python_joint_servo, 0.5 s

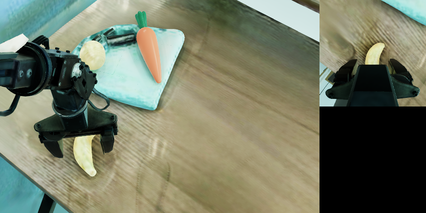R joints 22 12 35 1 41 -26, 253 98 25, 2 0 -100, 73 -68 2, 55. Camera 54 -207 595, 44 38 -81, 65 -76 0
arm.servo_j([0.381, 0.215, 0.616, 0.015, 0.714, -0.460])
arm.gripper.move(0.055)

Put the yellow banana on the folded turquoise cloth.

arm.servo_j([0.379, 0.243, 0.619, 0.015, 0.690, -0.460])
arm.gripper.move(0.052)
